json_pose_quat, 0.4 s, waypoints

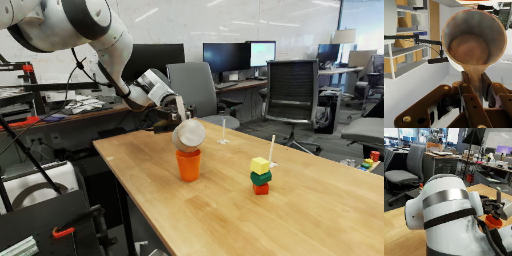R 485 171 184, -28 -96 -5, 96 -28 0, 20. Camera 198 -342 337, 50 81 -30, 84 -54 -5
{"arm": {"position": [0.485, 0.171, 0.184], "rotation": [0.415, 0.579, 0.435, -0.551], "gripper": 0.020}}

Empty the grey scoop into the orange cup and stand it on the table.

{"arm": {"position": [0.482, 0.160, 0.210], "rotation": [0.404, 0.590, 0.444, -0.540], "gripper": 0.000}}
